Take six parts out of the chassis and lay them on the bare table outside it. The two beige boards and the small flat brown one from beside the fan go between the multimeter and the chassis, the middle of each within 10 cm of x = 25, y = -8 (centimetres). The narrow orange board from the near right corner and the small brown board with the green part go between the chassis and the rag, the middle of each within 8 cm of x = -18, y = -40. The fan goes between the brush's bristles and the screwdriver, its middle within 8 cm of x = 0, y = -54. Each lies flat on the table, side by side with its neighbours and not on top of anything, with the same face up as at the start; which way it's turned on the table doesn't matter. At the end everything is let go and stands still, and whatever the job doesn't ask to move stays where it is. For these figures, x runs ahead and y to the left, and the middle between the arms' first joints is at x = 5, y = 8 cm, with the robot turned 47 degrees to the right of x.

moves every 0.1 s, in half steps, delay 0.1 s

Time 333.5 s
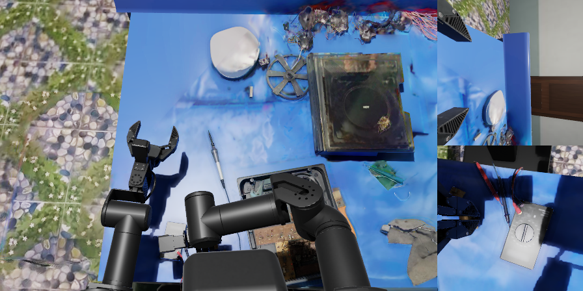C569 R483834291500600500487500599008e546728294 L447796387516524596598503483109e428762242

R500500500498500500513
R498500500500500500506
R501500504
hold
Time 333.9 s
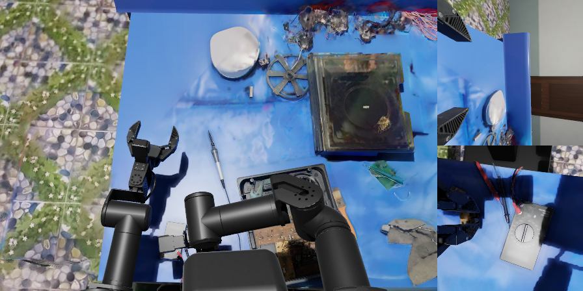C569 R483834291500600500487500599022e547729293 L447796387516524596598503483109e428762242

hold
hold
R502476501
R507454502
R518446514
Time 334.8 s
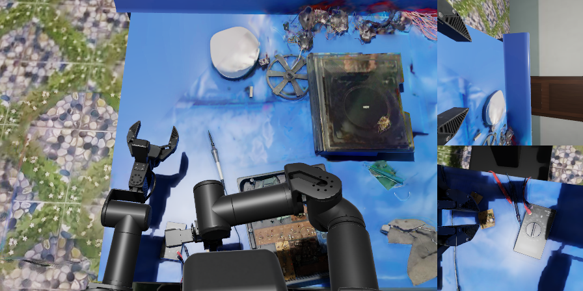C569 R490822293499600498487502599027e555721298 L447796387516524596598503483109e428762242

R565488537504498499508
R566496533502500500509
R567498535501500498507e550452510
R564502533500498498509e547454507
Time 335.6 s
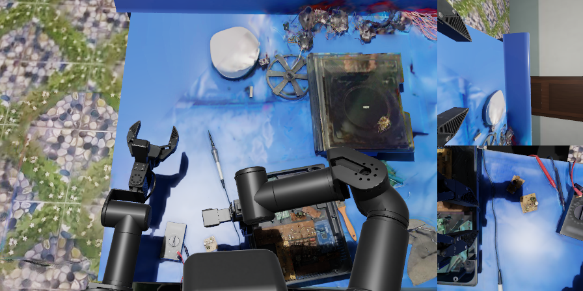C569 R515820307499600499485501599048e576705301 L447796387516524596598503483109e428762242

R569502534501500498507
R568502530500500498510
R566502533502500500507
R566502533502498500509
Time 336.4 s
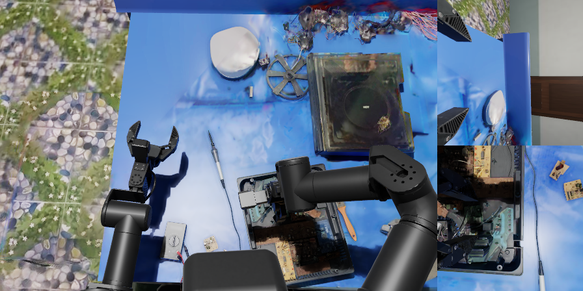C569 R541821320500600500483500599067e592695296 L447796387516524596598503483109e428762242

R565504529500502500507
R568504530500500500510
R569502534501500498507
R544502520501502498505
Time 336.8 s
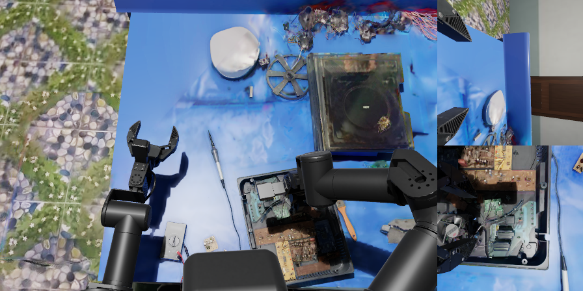C569 R553821326499600500482500598077e598693292 L447796387516524596598503483109e428762242

R537502517500500498507
R537502517500498500505
R545502522
R525502510
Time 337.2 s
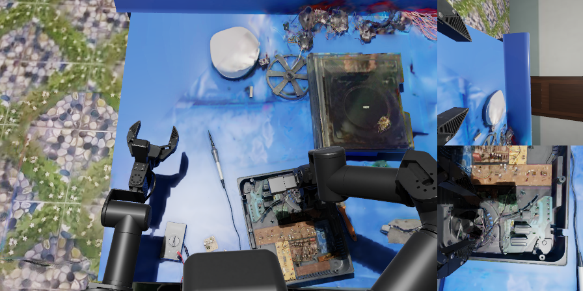C569 R561822330499600500482500598084e601692290 L447796387516524596598503483109e428762242

R521502509
R521502509
R525502510
R521500509
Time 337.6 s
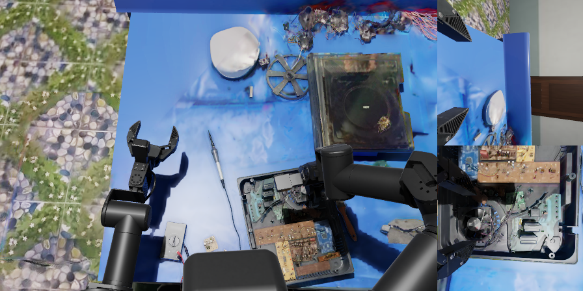C569 R565822332499600500482500598084e602692289 L447796387516524596598503483109e428762242

R516500506
R514502507500500498506
R516502506500500498506
R517502508500500500505e508508492
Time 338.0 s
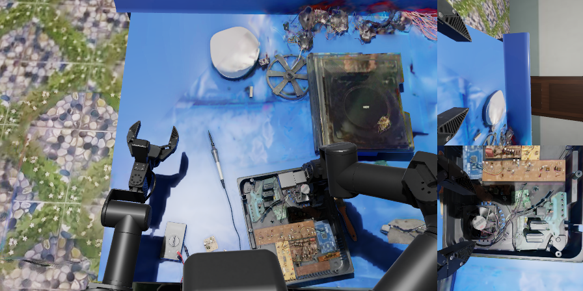C569 R567822333500600500482500598087e603692288 L447796387516524596598503483109e428762242

R511502503e508508492
R507502502
hold
hold
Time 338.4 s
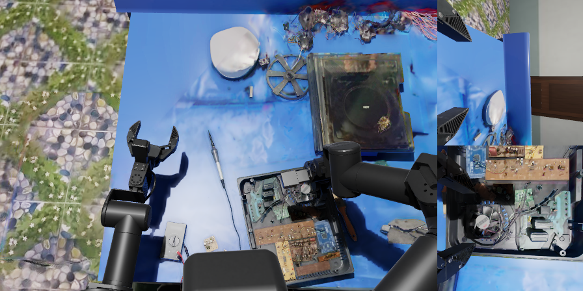C569 R569822334500600500483500598090e604693287 L447796387516524596598503483109e428762242

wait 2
R496520499
R489542497
R488550493
R492548494
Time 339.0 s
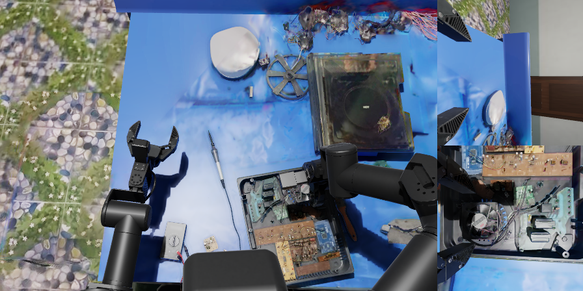C569 R568827334500600500483500598090e602696288 L447796387516524596598503483109e428762242

R498538499
R498530499
R498516500500498500494
R496506501500498500494
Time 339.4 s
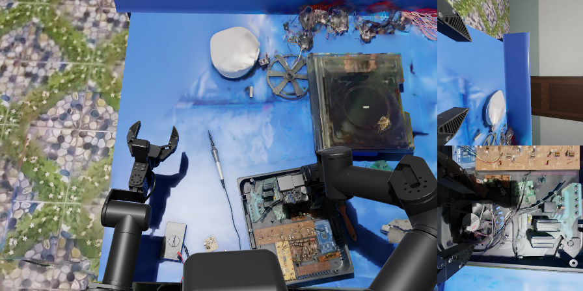C569 R568834334500600500482500598090e599701290 L447796387516524596598503483109e428762242

R497502503500500500477
R498502500500500500479
R498500500500500500485
R498500499500500500487
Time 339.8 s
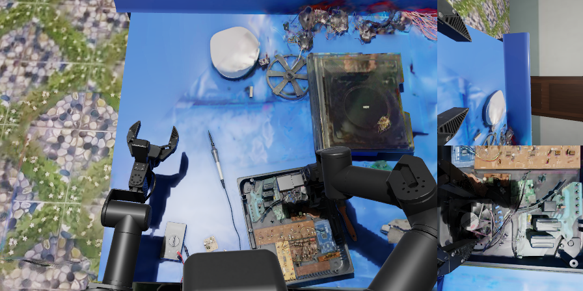C569 R568834334500600500482500598079e598701290 L447796387516524596598503483109e428762242

R498500499500500500487
R498500500500500500487
R500496500502500485490
R502490500505500472490
R502486500504496474490
R506486500503498481490
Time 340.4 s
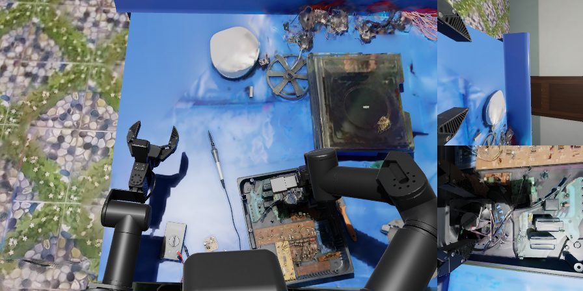C569 R568833334512599502482500598080e595701293 L447796387516524596598503483109e428762242

R516484504503500489490e499496502
R520482507
R531470509500502502490
R534460510
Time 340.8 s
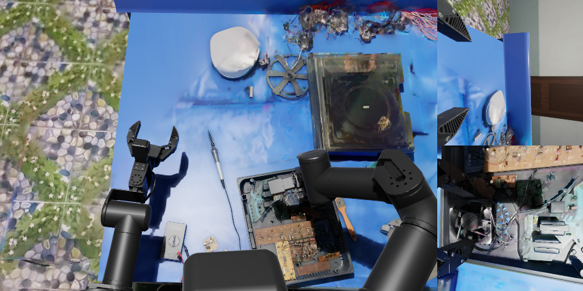C569 R571830334518598503482500598079e595699293 L447796387516524596598503483109e428762242

R535448510497500513490
R534440510496500526490
R535458514500504515490
R517484508
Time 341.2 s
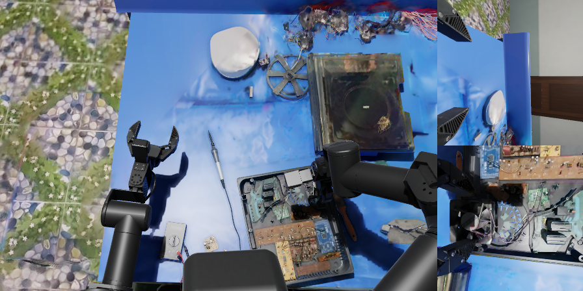C569 R577820335508600501482501598079e604692287 L447796387516524596598503483109e428762242

hold
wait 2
R522496496500502502490
R544492493500504502490
R565492489500508502490
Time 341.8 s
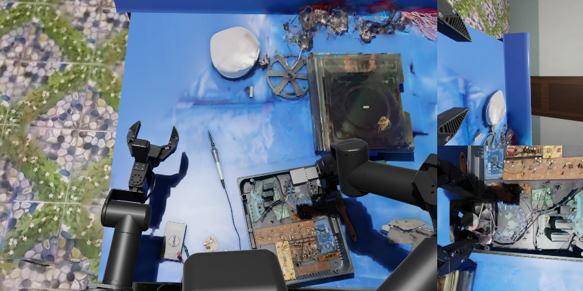C569 R580819335506600501482500598079e607690285 L447796387516524596598503483109e428762242

R568492491500510502490
R574494489500510502490
R572496490500508502490
R574498489500510502490
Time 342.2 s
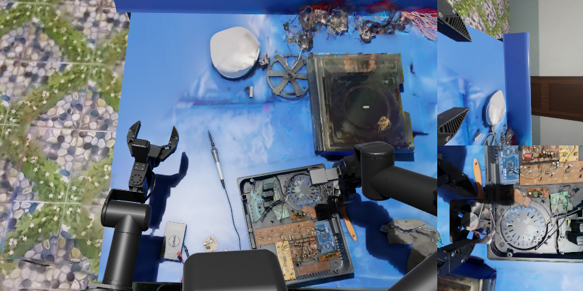C569 R593818333504600500488500599079e613689278 L447796387516524596598503483109e428762242

R572498490500508502490
R571502488500508502490
R571506488500510502490
R569518488499512502490e514522476
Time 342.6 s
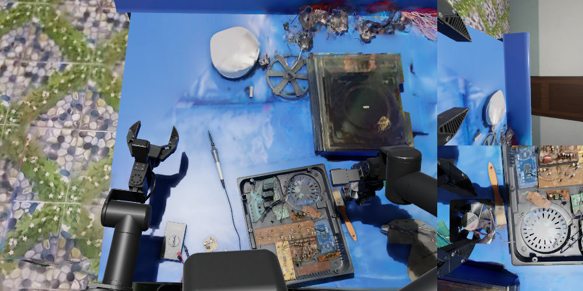C569 R606818331502600501493499600079e617690272 L447796387516524596598503483109e428762242

R565530488499512502490e508530483
R549544490500508502490
R537548491
R521536493
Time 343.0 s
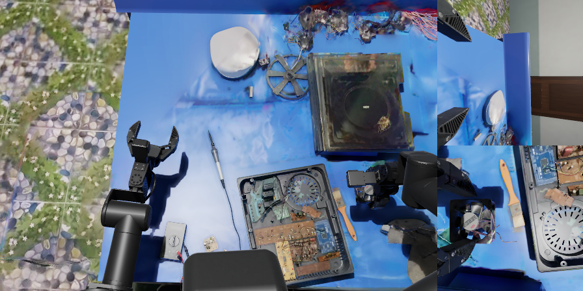C569 R617824330500600501499499600079e618695270 L447796387516524596598503483109e428762242

R513530495
R506530499
R505528497
R504522499
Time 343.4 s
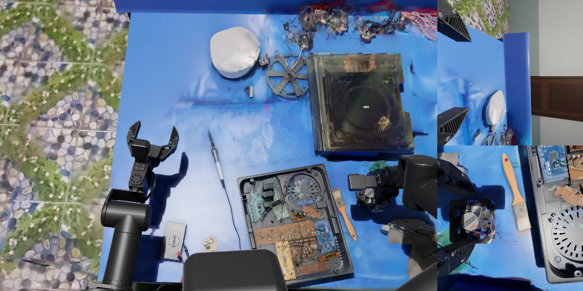C569 R619830329500600500499500600079e616699272 L447796387516524596598503483109e428762242

R504518499
R502516500
R502514500
R502512501
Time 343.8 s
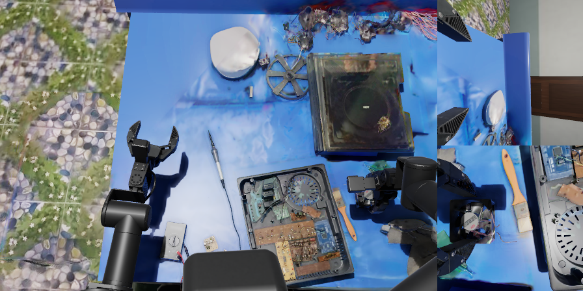C569 R620834328500600500499500600079e615701273 L447796387516524596598503483109e428762242

R502514501
R500512500
R500506500500500500514
R500502502500500500512
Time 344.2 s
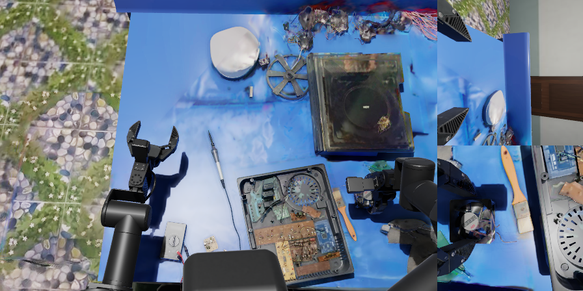C569 R620836328500600500499500600080e614703274 L447796387516524596598503483109e428762242

R502502501500500500510
hold
hold
hold
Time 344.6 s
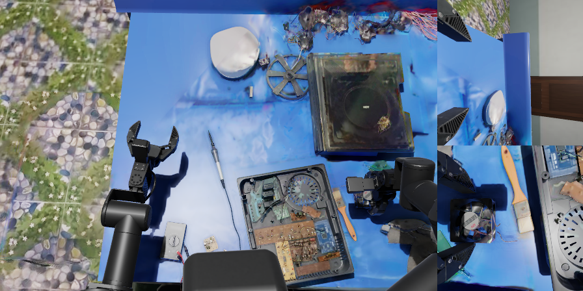C569 R620836329500600500499500600091e614703274 L447796387516524596598503483109e428762242

hold
R493478498
R489458497
R472450495
R456452491
R439462489500502502486
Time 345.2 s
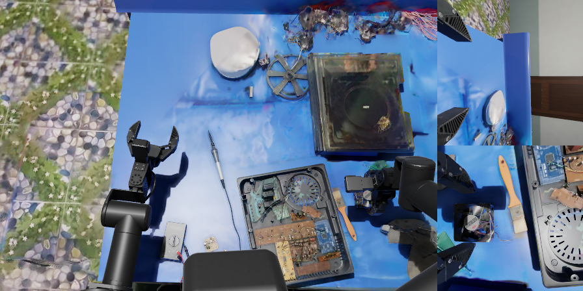C569 R616829327501600500500500600091e617697271 L447796387516524596598503483109e428762242

R439470487500502502486
R436480483500502500481
R433484482500502500487
R430490483500500502486e503502495
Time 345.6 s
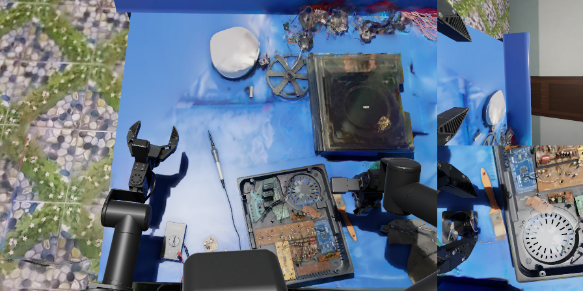C569 R604824324501600499502501600074e619693269 L447796387516524596598503483109e428762242

R430492485502500501490e500506500
R431498481500502502486
R431500481498502500489
R430500483500500500484
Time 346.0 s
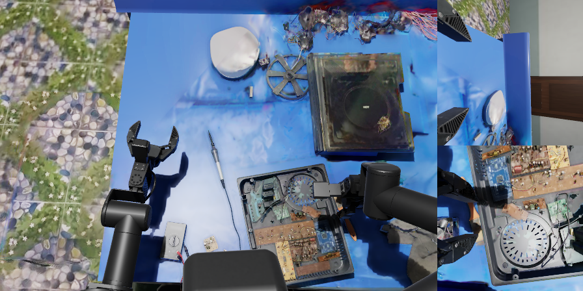C569 R590823320500600500503500600059e618694270 L447796387516524596598503483109e428762242

R430500483500500500488
R458500488500500500493
R463500491500498502489e495512505
R462502489500500500491
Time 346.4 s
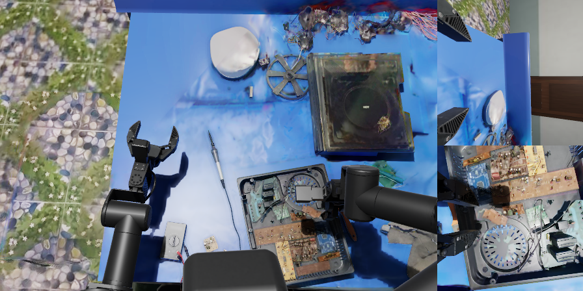C569 R579822318500600500504500600045e615695274 L447796387516524596598503483109e428762242

R458502488500500500493
R474500494
R480500495500500500493
R480500495500502500494
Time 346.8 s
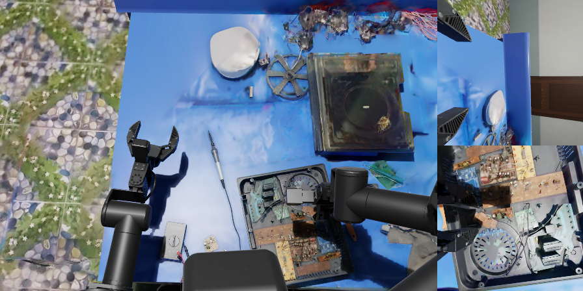C569 R573823316500600500504500600037e614697276 L447796387516524596598503483109e428762242

R476500494500500502495
R483500496
R488500495
R489500497
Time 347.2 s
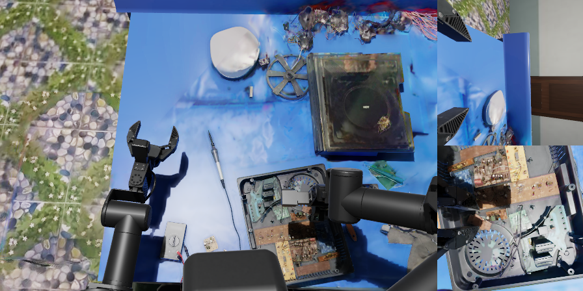C569 R569823315500600500505500600032e613698277 L447796387516524596598503483109e428762242

R487500497
R484500496
R487500497
R494500500
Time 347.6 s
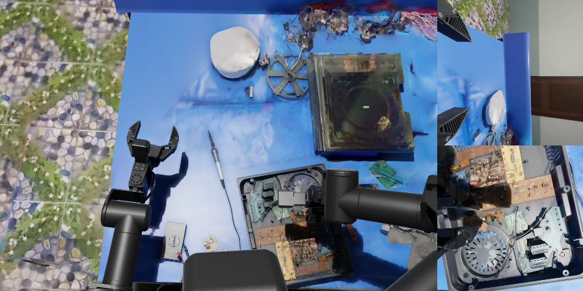C569 R566823314500600500505500600031e612698278 L447796387516524596598503483109e428762242

hold
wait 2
R494518500500502500500
R487534497
R490542494
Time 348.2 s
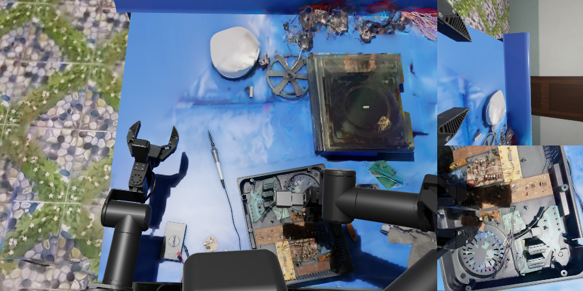C569 R565825314500600500505500600031e611700279 L447796387516524596598503483109e428762242

R495540495
R500532498
R500526500
R500514502500502500469
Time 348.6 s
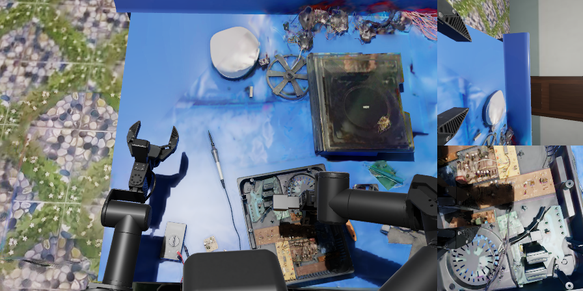C569 R564832314500600500506500600031e608704281 L447796387516524596598503483109e428762242

R500504500500502498469
R500500500502500500479
R498500500500500500491
R502500500500500500491
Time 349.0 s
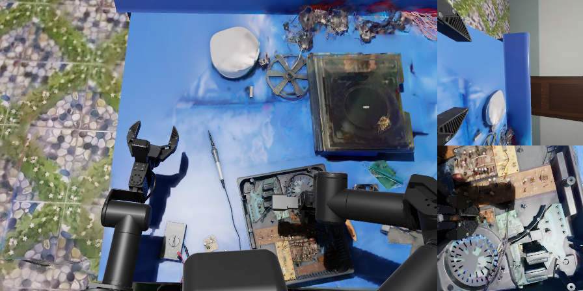C569 R564833314500600500506500600010e607705281 L447796387516524596598503483109e428762242

R502500501500500500491
R500490500
R502482500
R502464500
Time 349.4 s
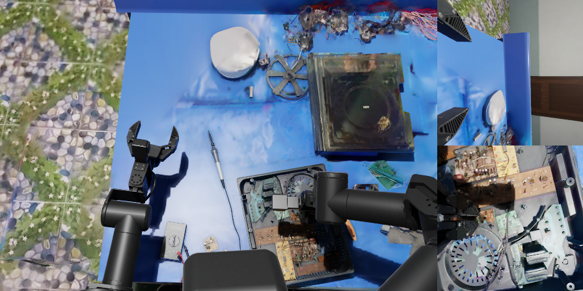C569 R564832314500600500506500600010e608704281 L447796387516524596598503483109e428762242

R502450500
R511440495
R522436490
R519460493
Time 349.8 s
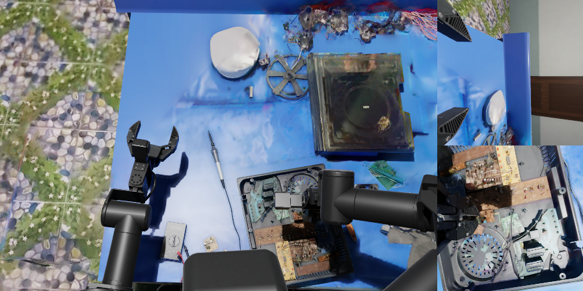C569 R565822312500600499506501600010e611699279 L447796387516524596598503483109e428762242

R506486500e511500487
Re504508493
hold
hold
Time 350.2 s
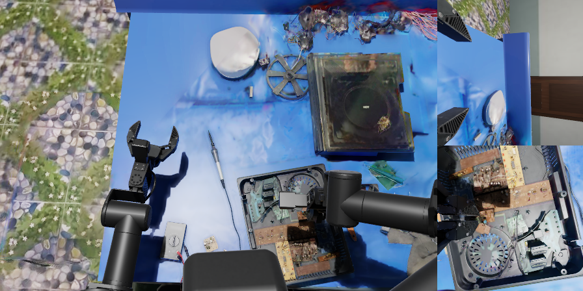C569 R567819312500600500506500600010e615697275 L447796387516524596598503483109e428762242

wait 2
R522498488
R542494479
R559494471
R562494470
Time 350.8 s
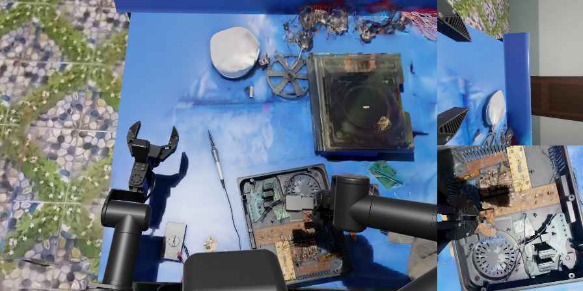C569 R572818309500600500506500600010e618696270 L447796387516524596598503483109e428762242

R566494467
R564496467
R564496467
R564498467
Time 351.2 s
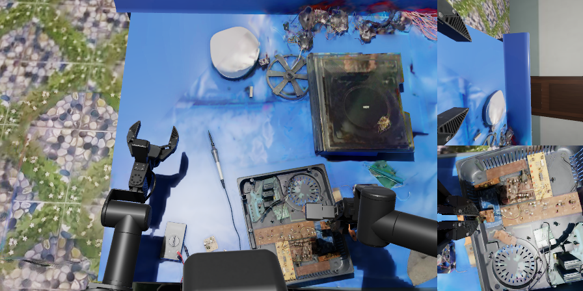C569 R586817303500600500506500600010e625693257 L447796387516524596598503483109e428762242

R564500467
R566500467
R566500469
R566500469
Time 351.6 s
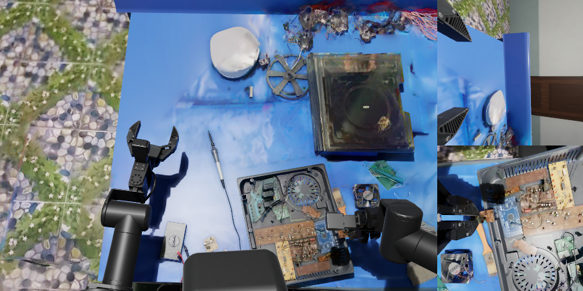C569 R598816296500600500505500600010e629693241 L447796387516524596598503483109e428762242

R566502469
R568504466
R566512469
R565522471e500492477
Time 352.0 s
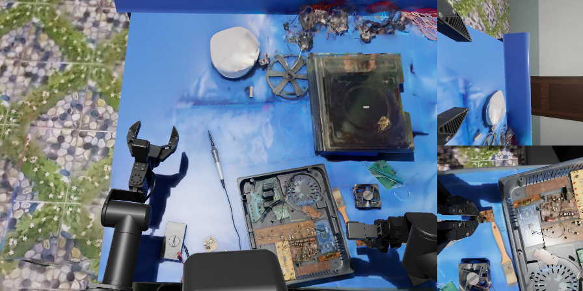C569 R611817290500600500505500600010e629694228 L447796387516524596598503483109e428762242

R556536475e501492506
R545544474
R526532481
R515530488
